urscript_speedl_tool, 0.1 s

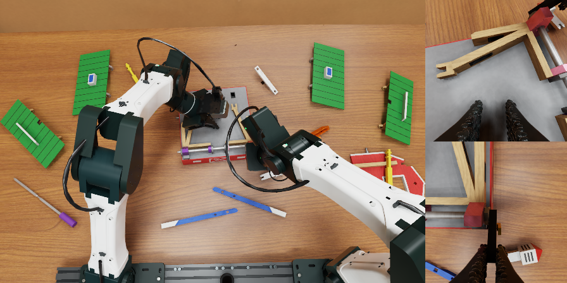R 122 708 226, -4 95 31, 99 1 10, 8. L 7 732 332, 69 72 -12, -17 0 -99, 23. Camera 789, 0 94 35, 100 0 0

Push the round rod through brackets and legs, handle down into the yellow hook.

speedl(in_tool([-0.014, 0.000, 0.013, 0.00, 0.40, 0.00]), a=5) # right
rq_move(255) # right
speedl(in_tool([0.000, 0.000, 0.000, 0.00, 0.00, 0.00]), a=5) # left
rq_move(193) # left
